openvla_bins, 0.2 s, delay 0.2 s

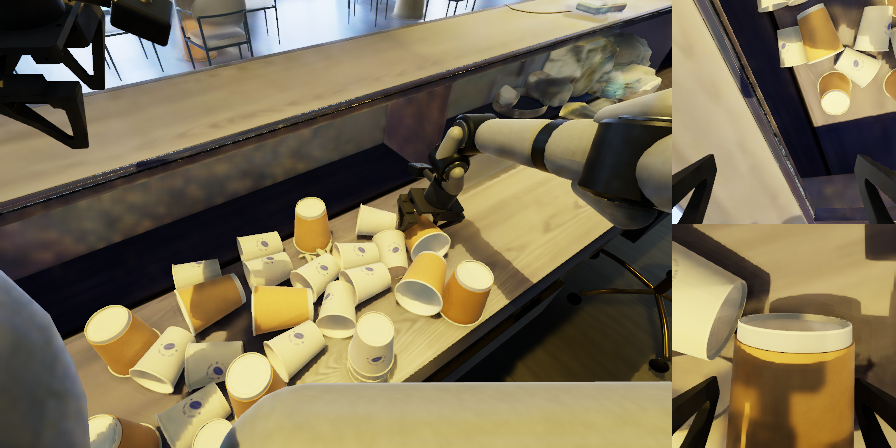R 181 8 730, -24 64 73, 94 -2 33, 83. L -256 -119 337, -10 55 83, 19 83 -52, 89. Base. Camera 574, 0 -70 -71

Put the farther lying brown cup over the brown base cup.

127 128 128 128 128 128 232 128 128 128 128 128 128 253 128 128 128
